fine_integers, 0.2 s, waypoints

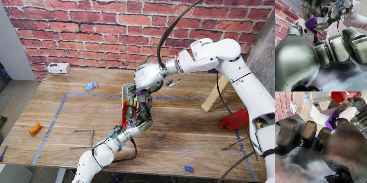R 519 -1 341, 20 20 -96, -1 -98 -21, 17, tips 2 -147 243, 3 -172 244, 12 -136 156, 36 -137 150, 50 -146 133. L 532 -3 319, 53 7 84, 6 -100 5, 34, tips -42 149 229, -41 195 227, -16 150 130, 6 152 125, 21 163 111. Camera 35 -25 880, 68 4 -74, 7 -100 0
51929,-57,34132,-29196,474,-2951,1715,233,-14729,24277,253,-17175,24414,1209,-13629,15581,3613,-13726,14977,4994,-14590,13271,53162,-341,31874,-8575,-952,-29689,3364,-4210,14917,22907,-4133,19517,22683,-1602,15004,13028,582,15166,12481,2092,16324,11100

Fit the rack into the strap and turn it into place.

51971,46,34416,-29098,528,-2994,0,228,-14717,24283,251,-17186,24418,1211,-13625,15587,3609,-13732,14967,4993,-14591,13271,53116,-484,31831,-8620,-855,-29711,0,-4206,14902,22913,-4136,19526,22684,-1596,14993,13043,577,15173,12471,2092,16324,11099
